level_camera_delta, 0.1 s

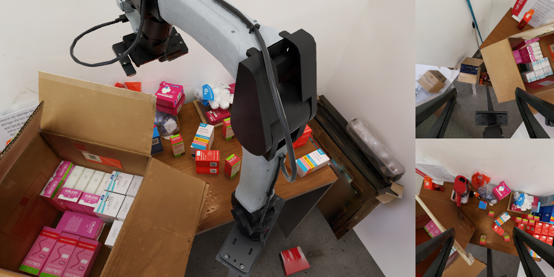R -140 399 499, -30 88 37, 82 4 57, 98. L -398 339 -88, -38 89 23, 51 0 86, 98. Camera 831, -1 81 58, 100 1 0

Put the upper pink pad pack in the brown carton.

R503557555497536500500
